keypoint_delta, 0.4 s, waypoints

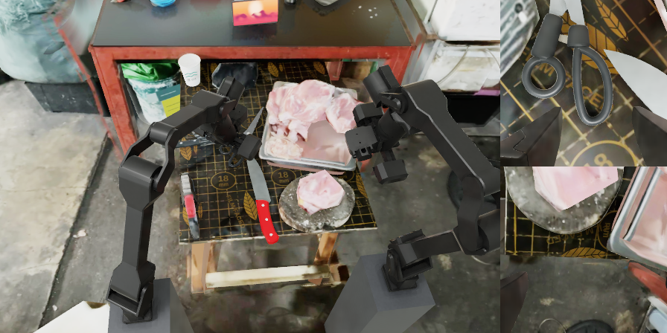R 275 727 575, -9 97 23, -22 -24 94, 85. L -50 862 712, 18 94 28, 84 0 -54, 42. Camera 941, 0 80 60, 100 0 0

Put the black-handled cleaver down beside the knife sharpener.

R500500500499499504501501496 L419499562498504450532502496
